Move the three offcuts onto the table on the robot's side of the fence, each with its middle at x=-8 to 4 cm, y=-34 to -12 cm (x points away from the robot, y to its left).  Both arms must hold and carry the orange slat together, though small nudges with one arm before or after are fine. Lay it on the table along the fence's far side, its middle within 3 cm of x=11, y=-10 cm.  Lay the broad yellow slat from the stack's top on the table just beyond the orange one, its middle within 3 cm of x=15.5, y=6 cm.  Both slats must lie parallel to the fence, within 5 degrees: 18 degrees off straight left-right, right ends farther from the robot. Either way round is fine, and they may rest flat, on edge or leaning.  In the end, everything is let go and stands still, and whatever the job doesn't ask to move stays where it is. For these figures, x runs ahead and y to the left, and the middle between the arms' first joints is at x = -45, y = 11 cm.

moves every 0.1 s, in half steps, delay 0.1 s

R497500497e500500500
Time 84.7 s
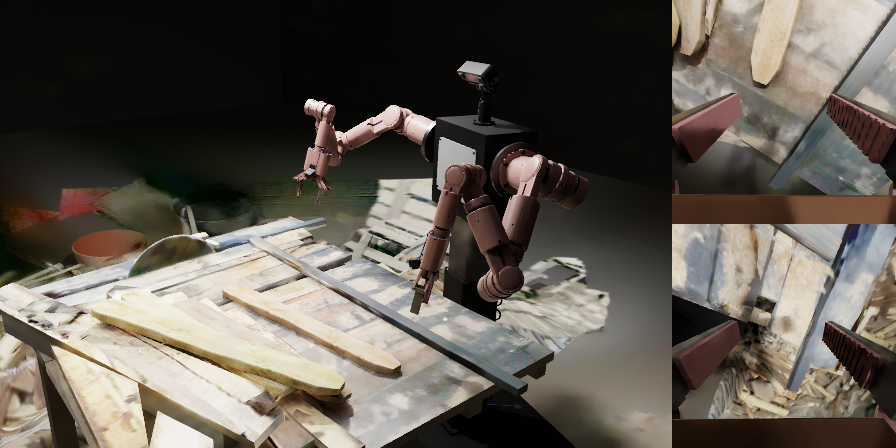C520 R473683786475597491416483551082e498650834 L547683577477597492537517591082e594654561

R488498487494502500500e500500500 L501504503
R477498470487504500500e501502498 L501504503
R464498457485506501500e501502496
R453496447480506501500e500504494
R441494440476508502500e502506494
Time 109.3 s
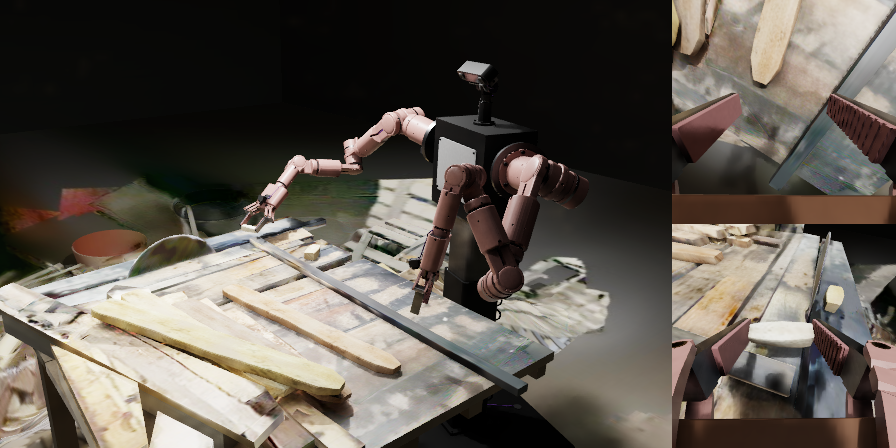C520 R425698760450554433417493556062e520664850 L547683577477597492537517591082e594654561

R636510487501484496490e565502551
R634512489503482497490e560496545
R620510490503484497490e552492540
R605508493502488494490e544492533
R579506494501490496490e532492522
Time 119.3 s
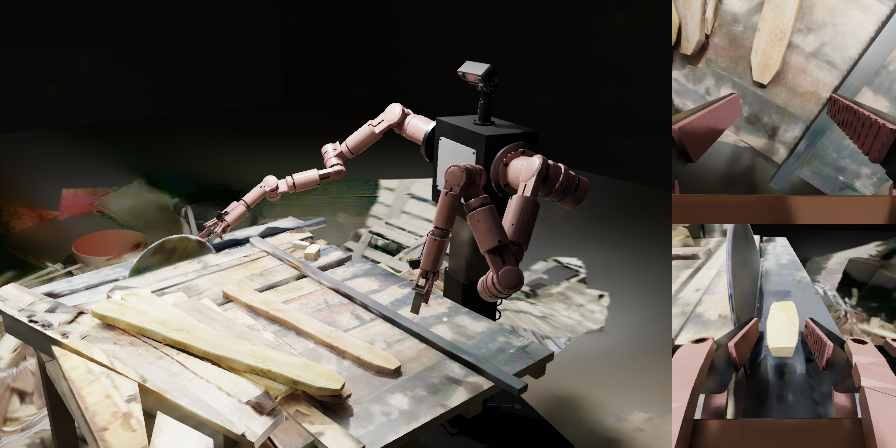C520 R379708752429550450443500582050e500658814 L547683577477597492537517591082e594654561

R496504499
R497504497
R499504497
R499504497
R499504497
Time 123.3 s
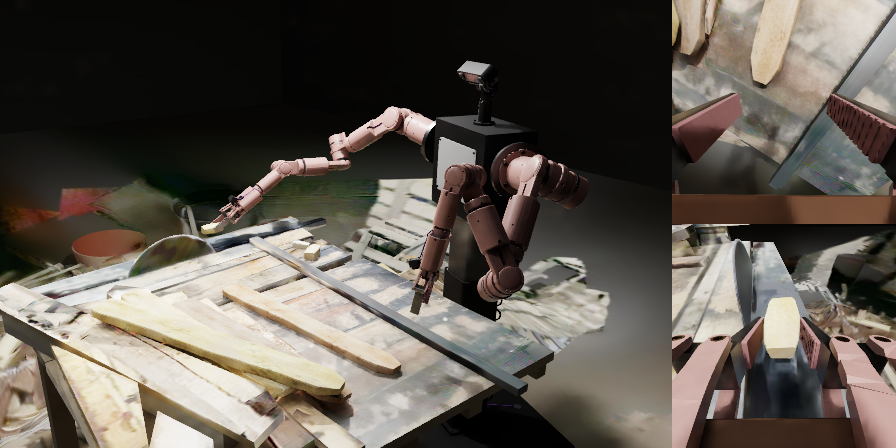C520 R391698767427552456449501586038e507656841 L547683577477597492537517591082e594654561

R547512557504508501490e538498560
R553508553506506502490e540492561
R562504548508506503490e540486561
R567502537506504502490e539480558
R573502526505502504490e537474558
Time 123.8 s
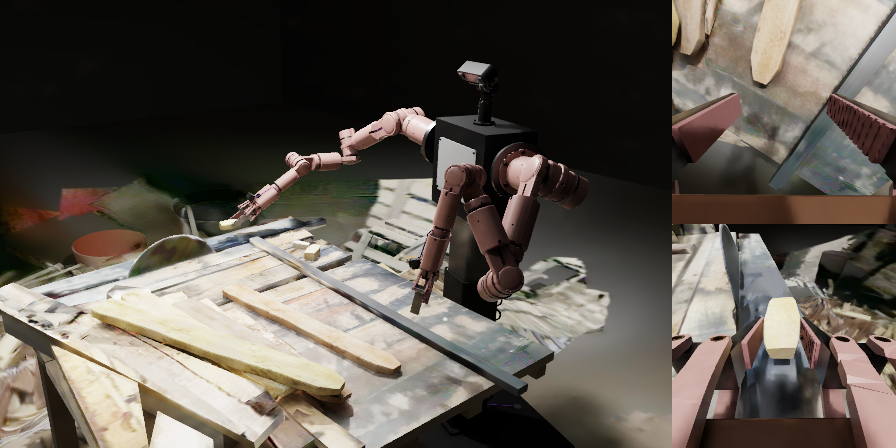C520 R406700781423552464456498590038e517654857 L547683577477597492537517591082e594654561

R579500516505498504490e534470553
R584498503503494503490e532468548
R588500491501492503490e526466541
R591502484499490502490e521464535
R593502478500490500490e516464531
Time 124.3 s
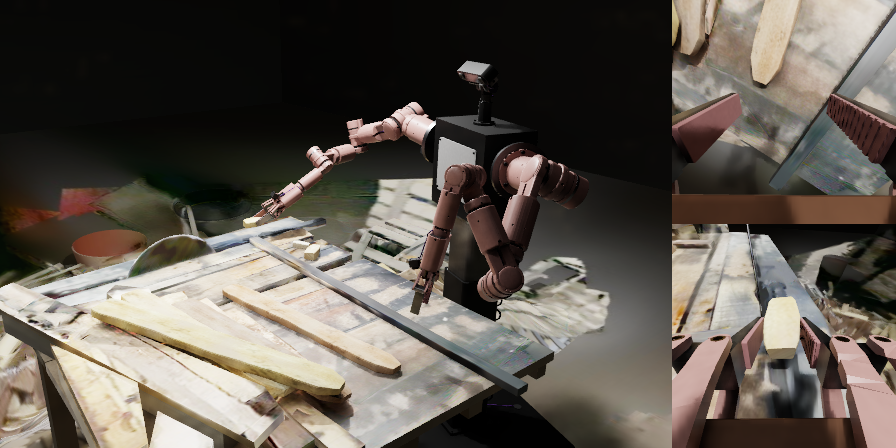C520 R428699782422550462454496588038e525647869 L547683577477597492537517591082e594654561

R592504474498488499490e513468524
R587502472496488499490e510470520
R576504476497490497490e505476515
R562504480497490497490e504480512
R548504485497492497490e504486508
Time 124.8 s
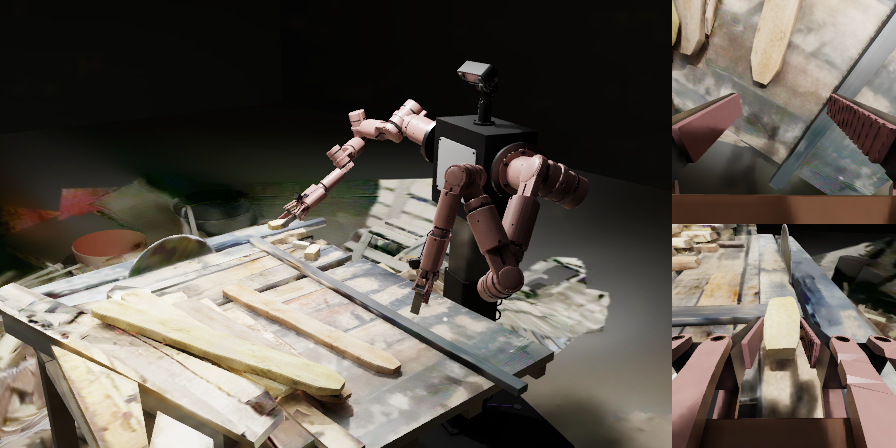C520 R450699776427550453445499584038e528639875 L547683577477597492537517591082e594654561

R529502491e502492505
R512500496e500498500
hold
hold
hold
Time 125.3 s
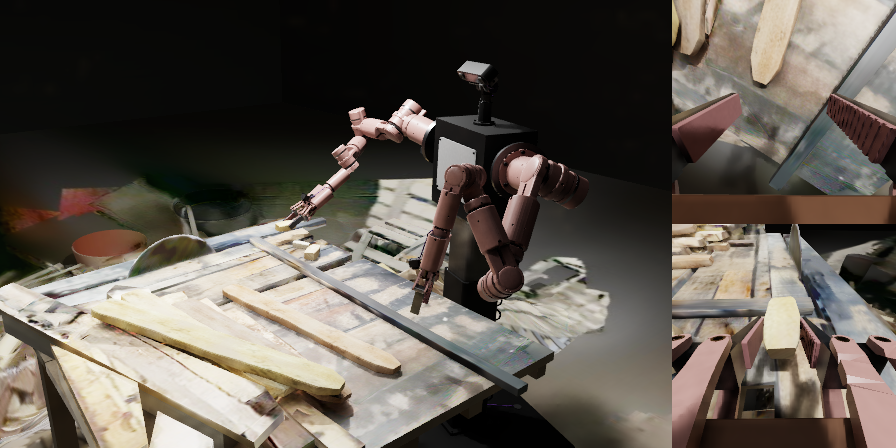C520 R455699774429550451443500582038e529638876 L547683577477597492537517591082e594654561

hold
R500510500
R500518500
R499518502
R499516502
R500514500
R500514500
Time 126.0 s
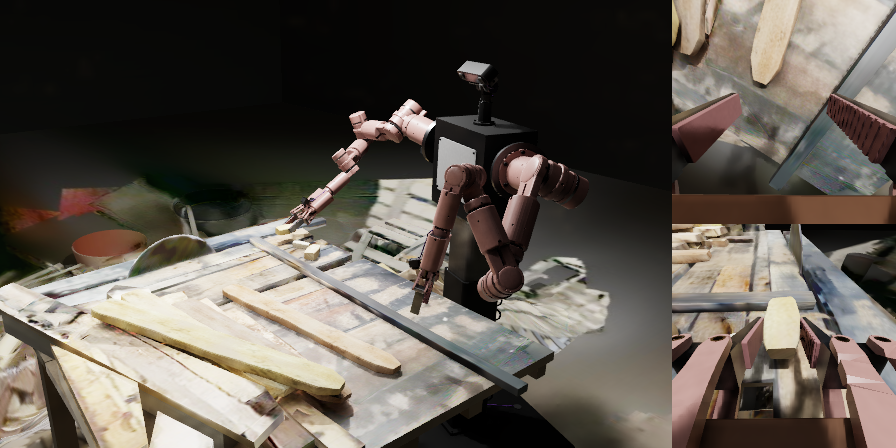C520 R455703774429550451443500582038e531641876 L547683577477597492537517591082e594654561

R500512500
R500506500
R500506500
R500508500
R500508500
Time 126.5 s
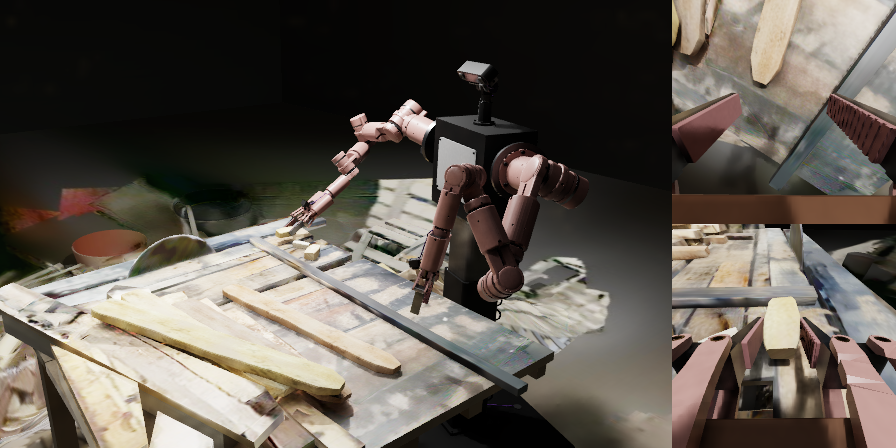C520 R455706774429550451443500582038e532643875 L547683577477597492537517591082e594654561

R500508500
R500508500
R500506500
R500506500
R500506500
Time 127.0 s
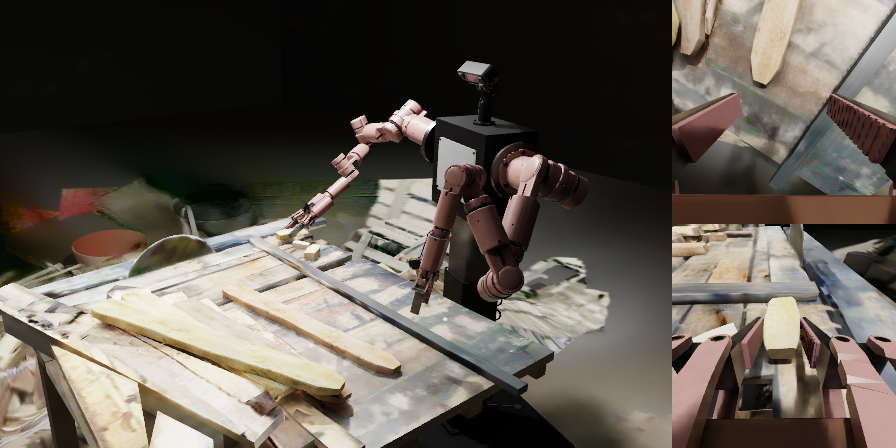C520 R455708774429550451443500582038e534645875 L547683577477597492537517591082e594654561

R500504500
R500504500
R500504500
R500504500
R500504500
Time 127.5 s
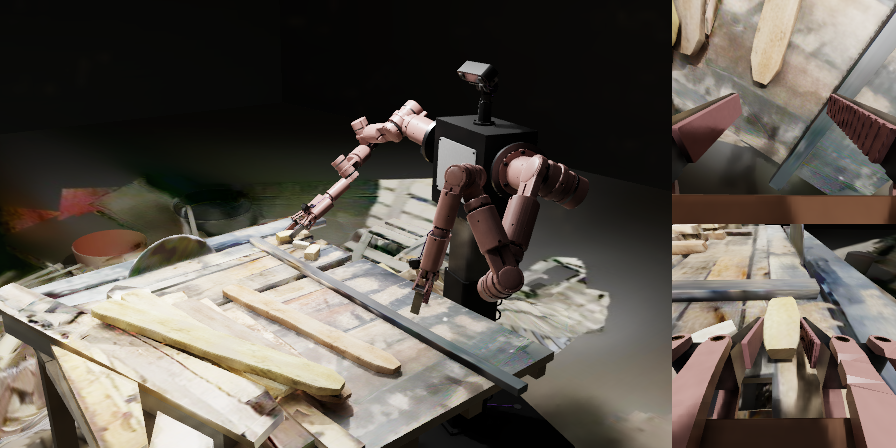C520 R455709774429550451443500582038e535646874 L547683577477597492537517591082e594654561

R500506500
R500506500e511512500
R500504500
R500504500
hold
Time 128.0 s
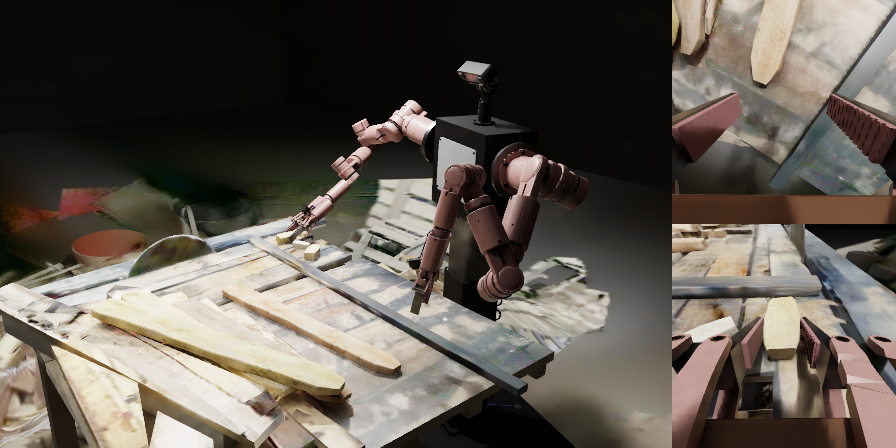C520 R455710774429550451443500582038e536648874 L547683577477597492537517591082e594654561

hold
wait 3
R500500500500498500539
R500500500500498500539
R500502500500500500535
R500500500500500500516
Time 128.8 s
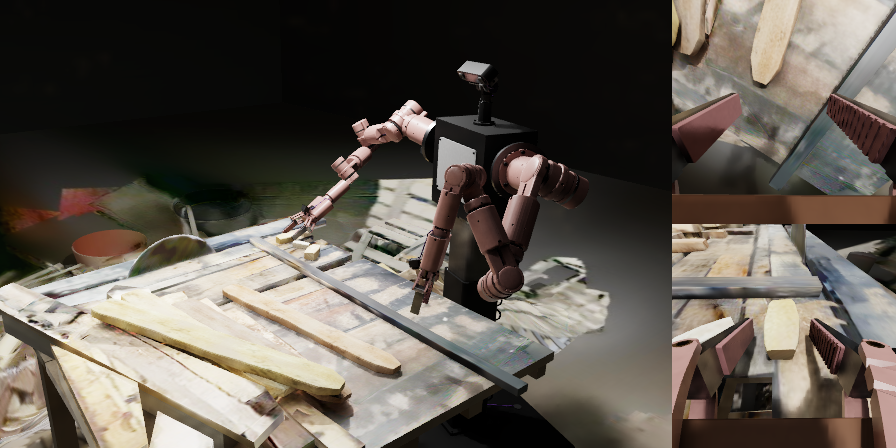C520 R455710774429550450443500582066e536648874 L547683577477597492537517591082e594654561

hold
hold
hold
hold
R501480503
R503460503
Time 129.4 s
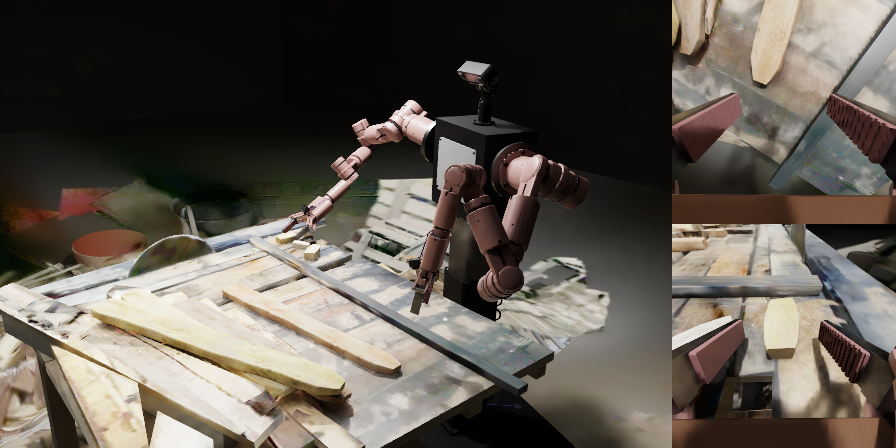C520 R455709774429550450443501582075e535646875 L547683577477597492537517591082e594654561

R507436505
R509416505
R506406502
R514414503
R511434506e536518513
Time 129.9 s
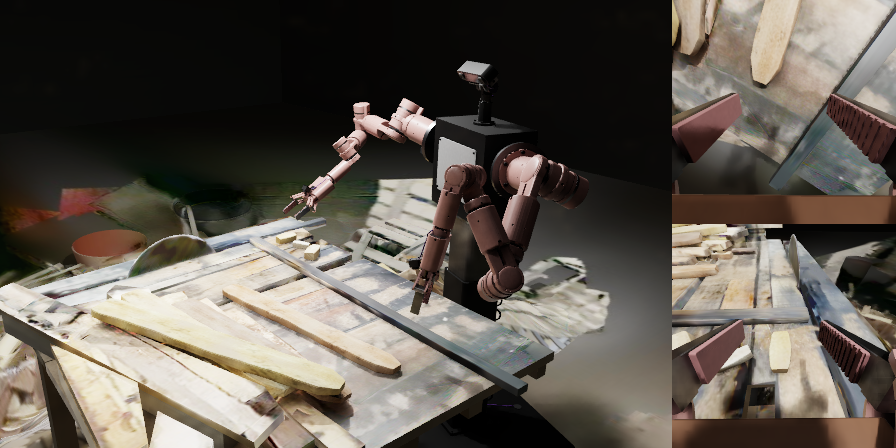C520 R456689775429550450443500582075e529633879 L547683577477597492537517591082e594654561

R504452506e532528505
R499472502
R498492499
hold
hold
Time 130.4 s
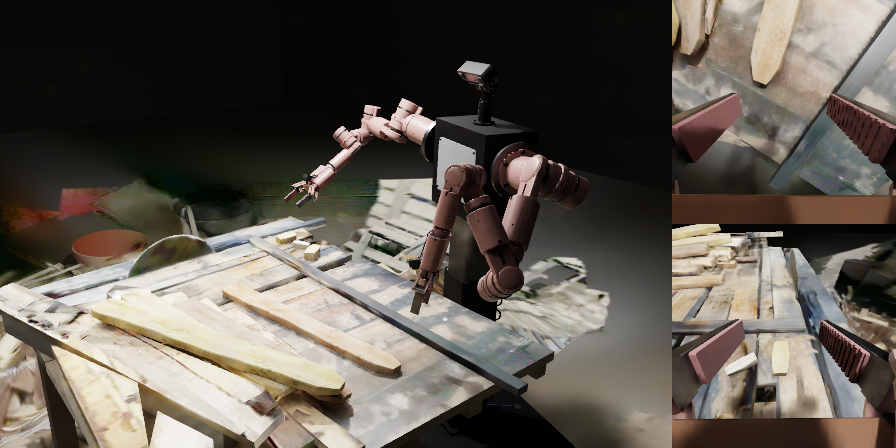C520 R457681776429550450443500582075e534636880 L547683577477597492537517591082e594654561

hold
R498496499498502499500e500502500
R492486493491504497500e504508499
R484470486479506494500e509514499
R473452480464508493500e516522497
R466434477454510492500e517532493
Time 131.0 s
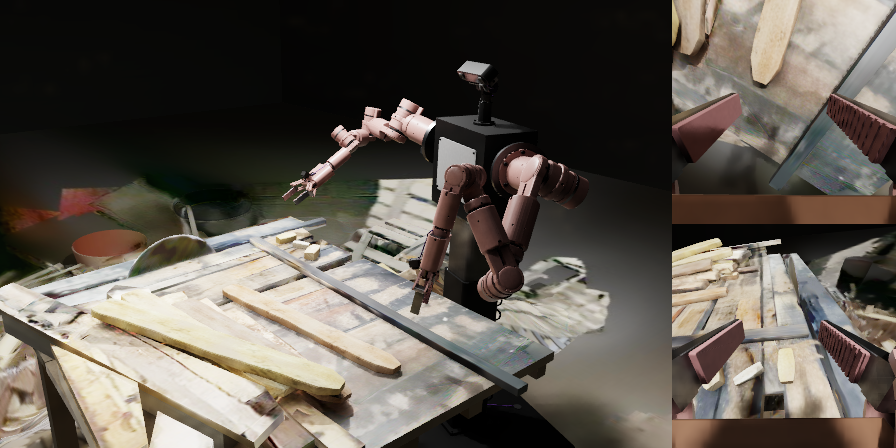C520 R455676774429546447445512583075e535638880 L547683577477597492537517591082e594654561

R455412477442514490500e515542486
R446386479431514490500e513552481
R439362491421514489500e514560473
R432340512409516488500e511568464
R427322538397516491500e508574454
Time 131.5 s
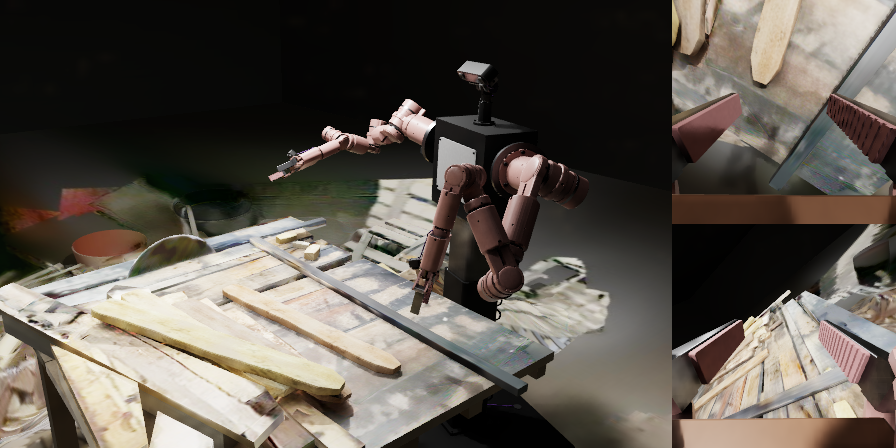C520 R441646769425515436459566563075e539651874 L547683577477597492537517591082e594654561

R427320572391514495500e502574441
R426324612381512495500e497578427
R424348651372510495500e487578412
R424388683368510495500e480574397
R424446700364510494500e472564384
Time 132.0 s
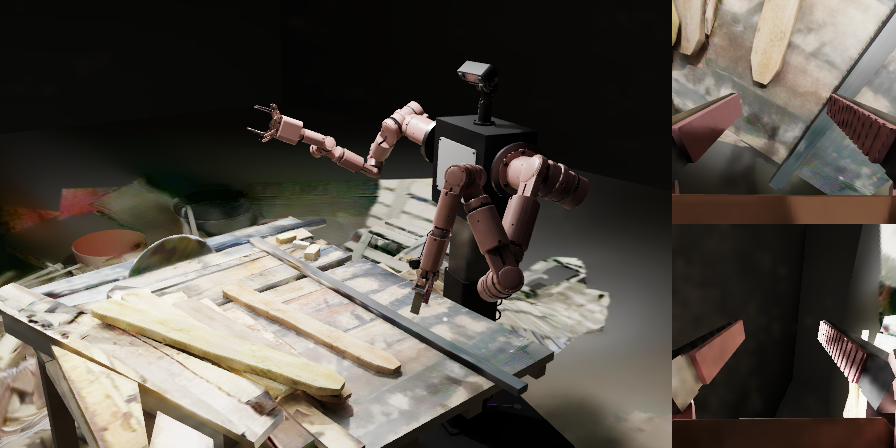C520 R421601798417457464467589470075e538671855 L547683577477597492537517591082e594654561

R422516699361510490500e468554371
R421584672362508489500e463542359
R417652619363506485500e462524352
R415704546368504478500e461506348
R421734459374498472500e464490345
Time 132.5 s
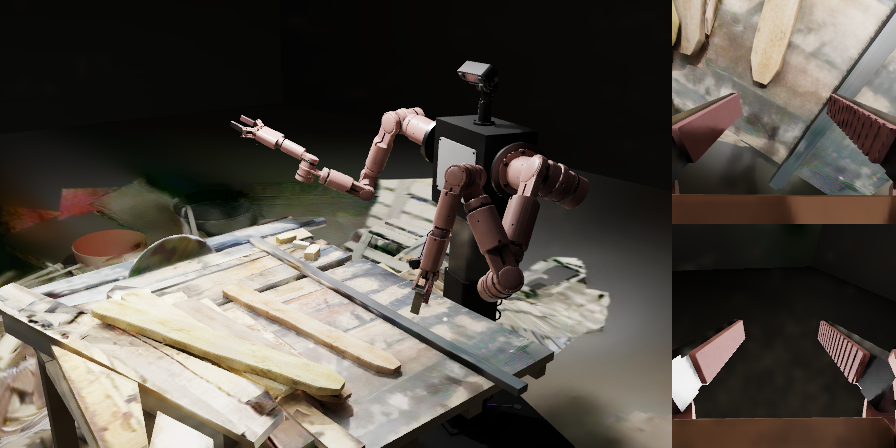C520 R400621842411467533466499406075e529681820 L547683577477597492537517591082e594654561

R435736374382496466500e469472351
R456728291391490461500e474458353
R487692223403484457500e485446359
R523650187418480451500e491436371
R521568306456486474500e496460428
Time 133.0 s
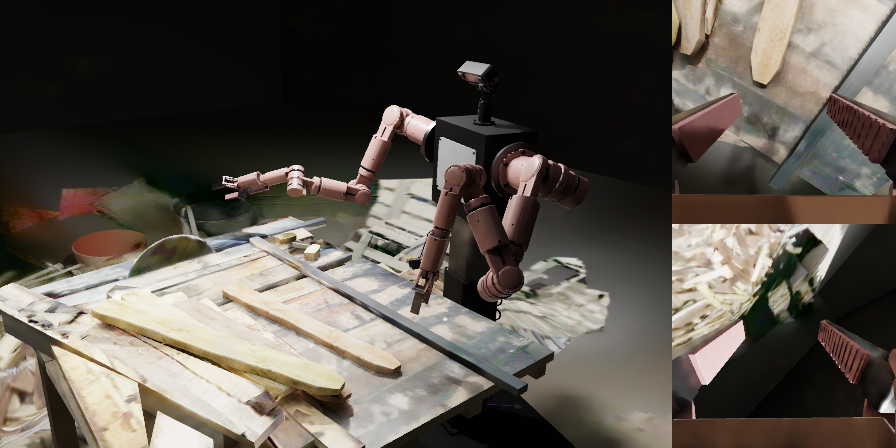C520 R390681793411539525454431445075e523673782 L547683577477597492537517591082e594654561

R540542311465486475500e503460437
R588556219452478457500e508436412
R622528191454470456500e515430410
R635494224465470462500e520430422
R648482260475470463500e522434432
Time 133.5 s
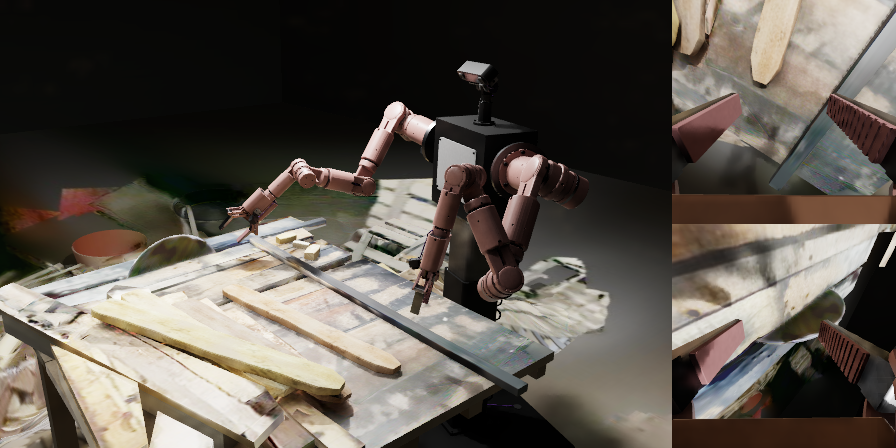C520 R411694725431571486437431463075e525657760 L547683577477597492537517591082e594654561

R646472306484472469500e524442445
R627470354489476477500e523454459
R608474390492480482500e522464470
R578480430496486488500e516474480
R546486459498492493500e508484488
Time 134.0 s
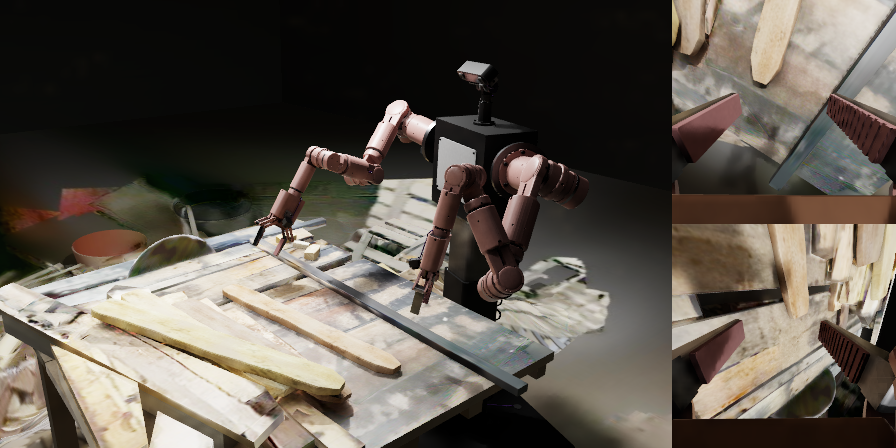C520 R446688683455582464430443456075e530644748 L547683577477597492537517591082e594654561

R516494485e504494495
hold
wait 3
L497502503503502499500e501500498
L486512510505508498500e503498497
L473522516510516495500e506498494
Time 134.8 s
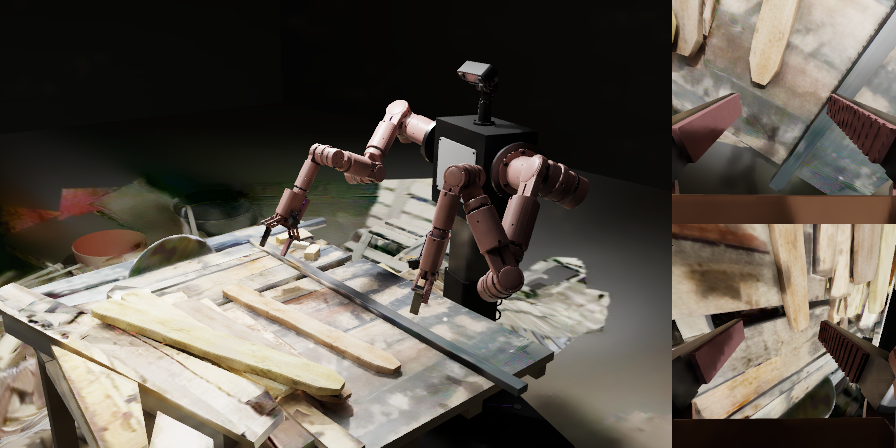C520 R450687679458583462430444455075e531643747 L546683577478597493539515591082e594654561

L461532520515522495500e510496491
L451538518518524498500e513496488
L443542509519522500500e515496486
L439542499518520504500e514494486
L438542490516518508500e514494486
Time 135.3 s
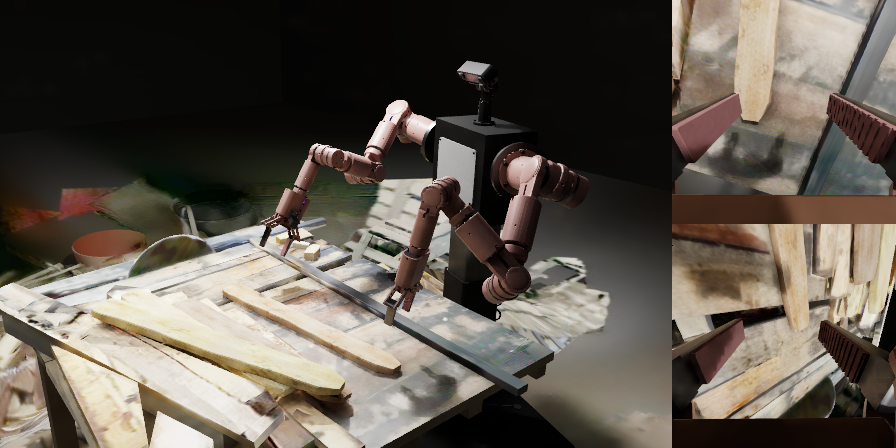C520 R450687679458583462430444455075e531643747 L533693582479597513558502581082e597653558

L445538480514514509500e513494488
L452534474509510510500e510494489
L463526474506506508500e509496493
L479516482502502505500e506498496
L492506493e503500499
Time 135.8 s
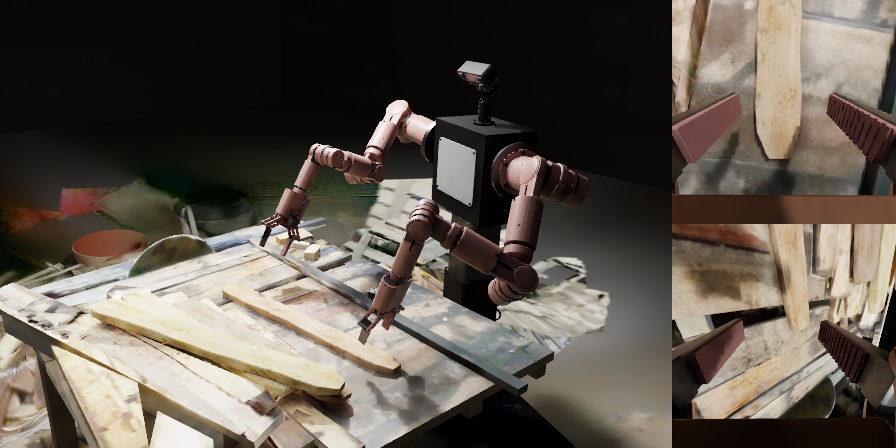C520 R450687679458583462430444455075e531643747 L520701577473593525567500574082e600652556

hold
hold
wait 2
R499512502500500500506 L497506501
R499522502500502500506 L498514499
R499522502500502500505 L498516499502502501500
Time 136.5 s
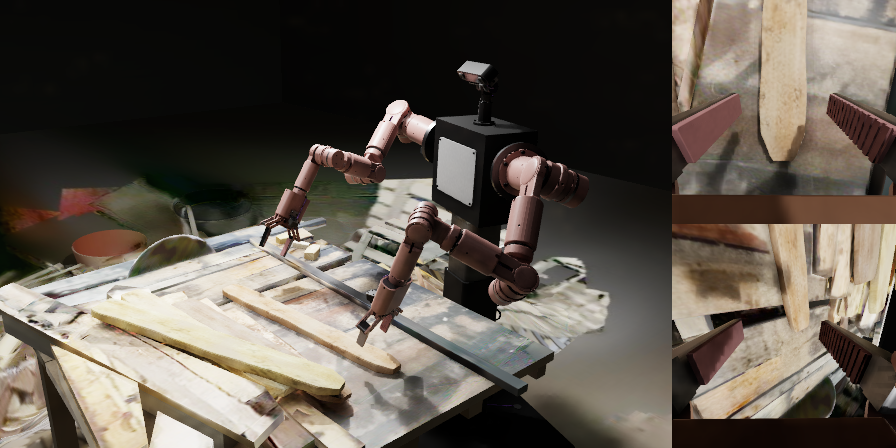C520 R449688679458582462430444456078e532643747 L519702576472593525567500574082e600652555

R501520503e524494485 L497514501
R502516501e529486479 L498510499
R506514496 L498510499
R503512499 L499514502
R499512502 L500516500
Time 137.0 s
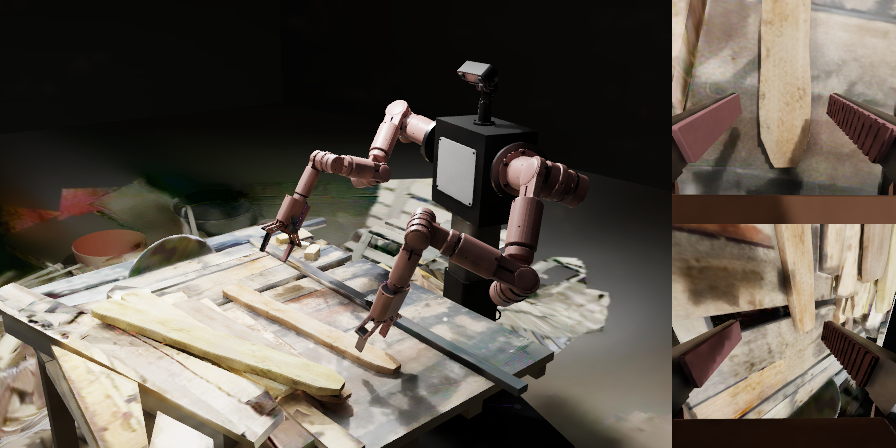C520 R450693679458582462430444456080e536643745 L518705576472593526568500574082e601653556

R499512502e515490488 L500514500
R499510502e517488487 L500512500
R505510498 L500512500
R503508499 L500510500
R500506500 L499510502
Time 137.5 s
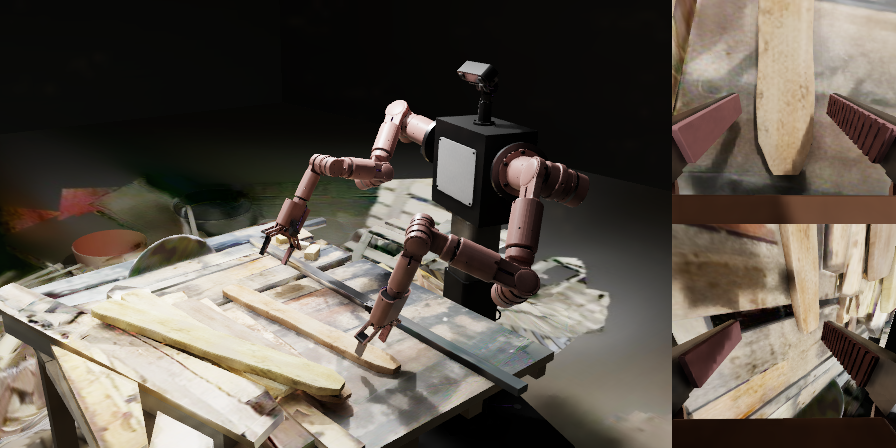C520 R449695680457582462430444456080e538642743 L518709576472593526568500574082e601654557

R499506502 L500508500
R500506500 L500508500
R500504500e509490493 L500504500
Re510488491 L502504501
R503502499 L500504500
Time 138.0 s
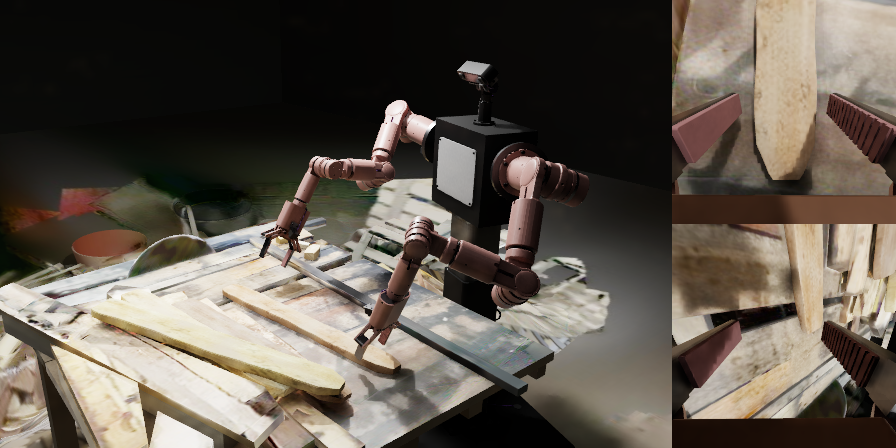C520 R449697680458583463430444456080e539642743 L518711576472593526568500574082e602655557

L500506500
L500506500
L500504500
L500504500
L500506500
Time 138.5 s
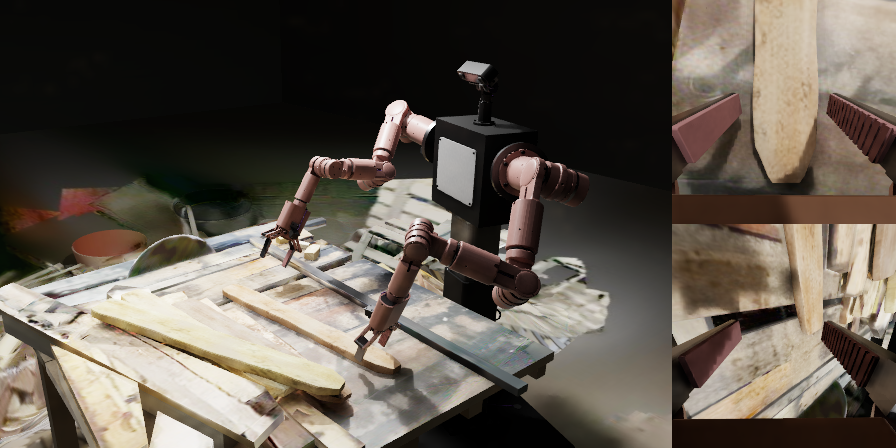C520 R449697680458583463430444456080e539641742 L518712576472593526568500574082e602656557

L502506501
L502504501
L500504500
L500506500
L500506500
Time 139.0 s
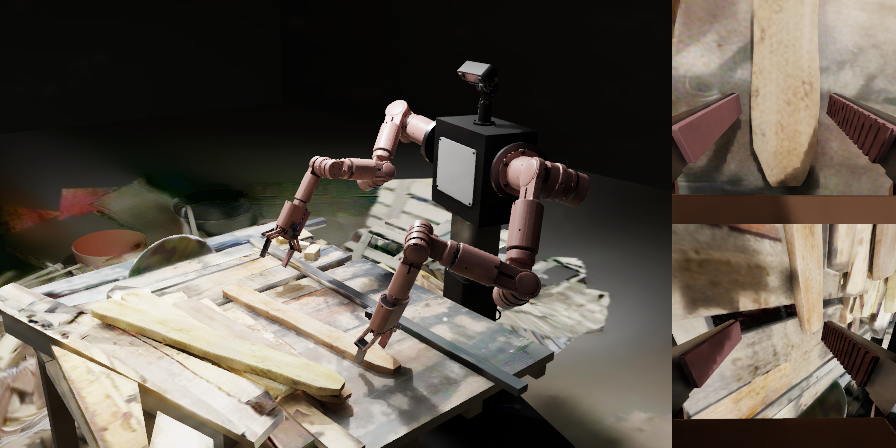C520 R449697680458583463430444456080e539641742 L518713576472593526568500574082e602656557

hold
hold
hold
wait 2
L500500500500502500460
L500500500500502500460
